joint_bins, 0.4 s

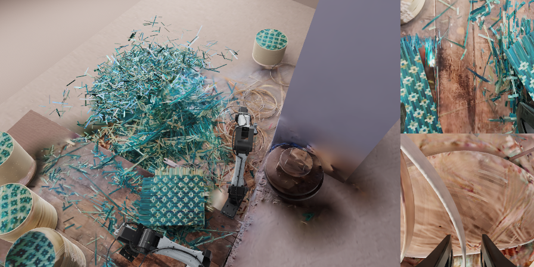R joints -68 124 91 -53 3 73, 152 -624 68, -2 -8 -100, -63 77 -5, 27. L joints 12 77 98 -84 5 12, 276 275 361, 46 1 -89, -2 -100 -2, 98. Camera -146 426 1751, 27 -47 -84, -87 -49 0

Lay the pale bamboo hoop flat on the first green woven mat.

128 128 128 128 128 128 69 128 128 128 128 128 128 255
